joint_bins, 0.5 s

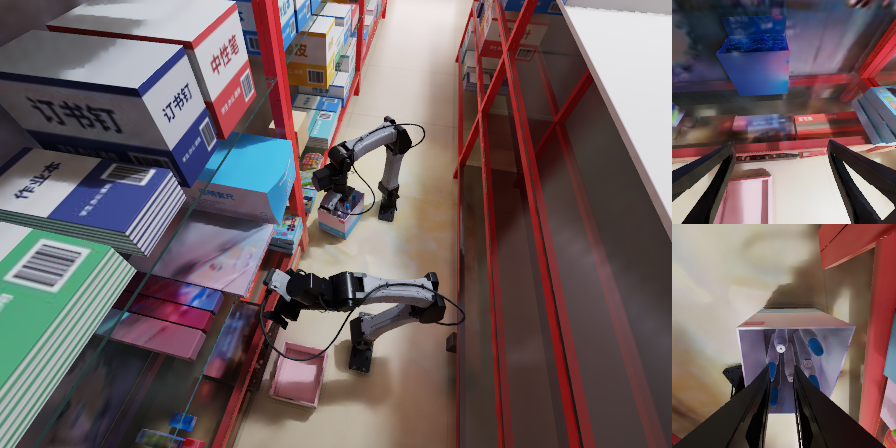R joints 45 91 84 -84 0 -29, 192 -130 177, 0 -1 -100, 96 -27 0, 26. L joints 17 50 65 -48 17 11, 271 356 318, 86 -3 -52, -4 -100 -1, 98. Camera 20 654 1130, 14 -58 -80, -97 -23 0

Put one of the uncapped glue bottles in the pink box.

128 123 94 156 128 128 65 128 128 128 128 128 128 255
